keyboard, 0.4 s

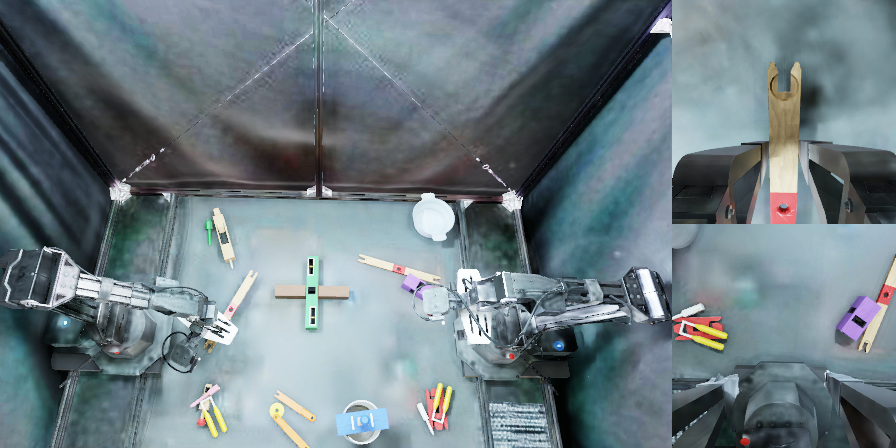R 294 978 251, -14 99 0, -2 -1 100, 61. L -260 1188 268, 0 100 0, -90 0 44, 21. Camera 1228, 3 90 43, 100 -3 0

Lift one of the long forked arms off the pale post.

L> d2 f9 s13 x21
